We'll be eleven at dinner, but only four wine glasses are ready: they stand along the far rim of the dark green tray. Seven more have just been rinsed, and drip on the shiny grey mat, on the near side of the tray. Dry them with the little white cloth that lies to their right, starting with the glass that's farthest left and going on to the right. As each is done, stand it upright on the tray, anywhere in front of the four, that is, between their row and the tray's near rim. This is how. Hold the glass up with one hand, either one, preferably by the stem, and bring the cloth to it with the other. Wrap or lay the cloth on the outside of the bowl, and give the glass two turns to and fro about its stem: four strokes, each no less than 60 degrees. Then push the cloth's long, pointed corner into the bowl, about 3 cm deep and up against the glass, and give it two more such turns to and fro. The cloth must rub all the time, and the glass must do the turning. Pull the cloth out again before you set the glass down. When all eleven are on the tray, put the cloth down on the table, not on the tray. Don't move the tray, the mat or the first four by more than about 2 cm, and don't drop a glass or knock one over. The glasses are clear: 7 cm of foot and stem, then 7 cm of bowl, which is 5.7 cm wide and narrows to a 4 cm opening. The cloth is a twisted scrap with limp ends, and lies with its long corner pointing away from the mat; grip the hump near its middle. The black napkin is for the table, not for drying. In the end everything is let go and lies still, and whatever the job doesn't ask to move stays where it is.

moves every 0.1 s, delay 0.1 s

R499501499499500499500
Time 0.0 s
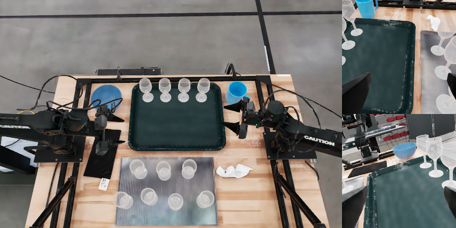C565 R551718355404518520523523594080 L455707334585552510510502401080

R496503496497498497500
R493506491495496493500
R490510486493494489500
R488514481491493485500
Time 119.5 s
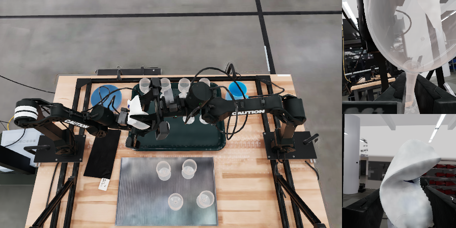C565 R470646326405475481482496598039 L490681329591465478483517403008

L500500502485485500493
L500500503485485500493
L500500504485484500493
L500501504485484500493
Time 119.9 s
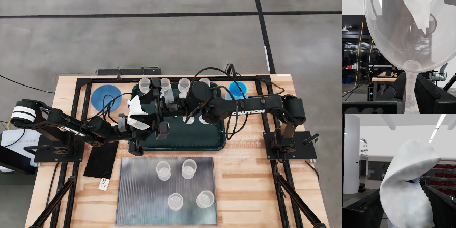C565 R470646326405475481482496598039 L489681330593463502502500400008

L499500503485484500493
L499500502485484500493
L499500503485484500493
L500501502485485500493
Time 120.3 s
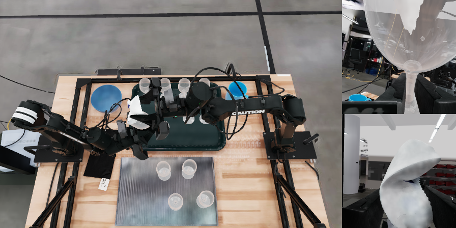C565 R470646326405475481482496598039 L489681331589466530524481405008

L500501503485485500493
L500501502485485500493
L500501501491490500493
L500500500496496500493
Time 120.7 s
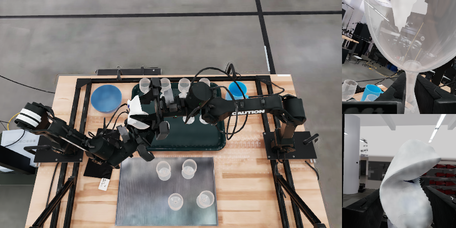C565 R470646326405475481482496598039 L488681332579475556545462419008

hold
hold
hold
hold
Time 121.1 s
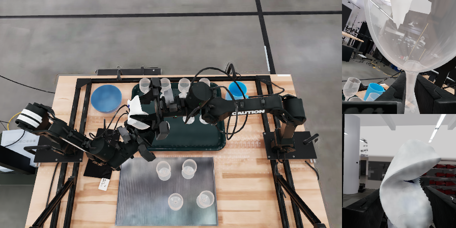C565 R470646326405475481482496598039 L488682332578476558547461421008

L500499499506507500493
L500499499512513500493
L501500498516515500493
L501499498515515500493
L500499498515515500493
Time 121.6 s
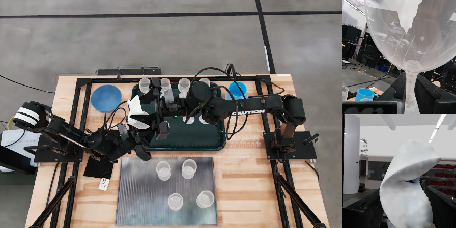C565 R470646326405475481482496598039 L489681331585470543535471411008

L500500498515516500493
L500500497515516500493
L500500497515515500493
L500500497515515500493
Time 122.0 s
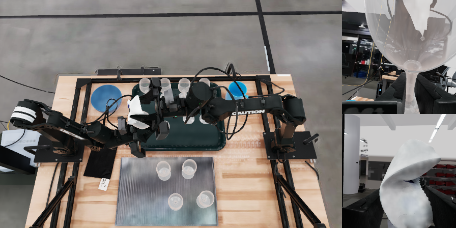C565 R470646326405475481482496598039 L489681330592464513511492401008

L500500496515516500493
L500500496514516500493
L500501497515516500493
L500500497515516500493
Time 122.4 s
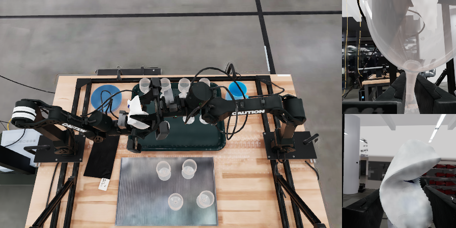C565 R470646326405475481482496598039 L489680329593464489492509401008

L500500497515515500493
L500500497515515500493
L499501498515515500493
L499502497515516500493
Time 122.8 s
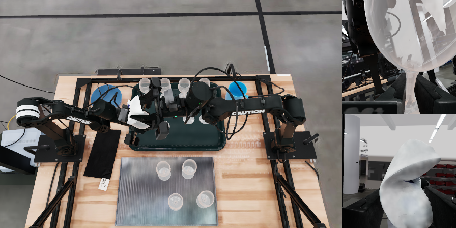C565 R470646326405475481482496598039 L489680328586470459468531410008

L499502498515516500493
L500501499503503500493
L501499501491491500493
L501500502485484500493
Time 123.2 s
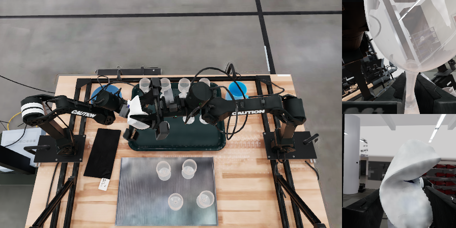C565 R470646326405475481482496598039 L489681327579476443456542421008

L501499503485484500493
L500499502485485500493
L500499503485485500493
L500500503484484500493
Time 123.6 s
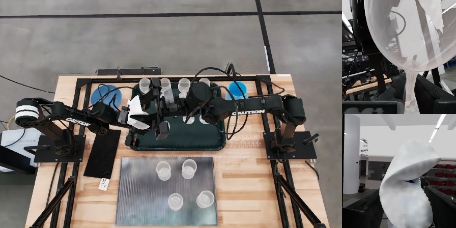C565 R470646326405475481482496598039 L490680329590466471478522405008

L500500502485484500493
L500501503485485500493
L500501503485485500493
L499501503485485501493
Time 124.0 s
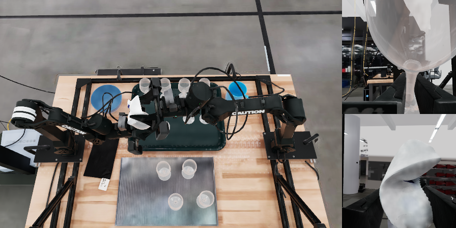C565 R470646326405475481482496598039 L490680329593463499500503400008

L499501503485484501493
L500501503485484500493
L500500502485484500493
L499500503485485500493
